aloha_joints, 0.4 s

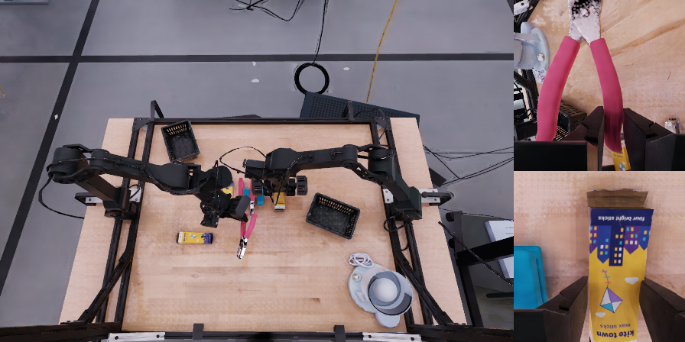R joints -9 128 98 -63 0 81, 62 -54 28, -1 -3 -100, 0 -100 3, 32. L joints 1 87 52 -11 20 104, -55 63 133, -34 -65 -69, 23 65 -72, 13. Camera -303 11 1034, 41 1 -91, 1 -100 -1
[0.016, 1.525, 0.900, -0.190, 0.355, 1.821, 0.15, -0.153, 2.233, 1.716, -1.096, -0.008, 1.417, 0.38]

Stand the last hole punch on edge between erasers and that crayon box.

[0.016, 1.525, 0.900, -0.190, 0.355, 1.821, 0.00, -0.154, 2.246, 1.691, -1.058, -0.011, 1.417, 0.30]
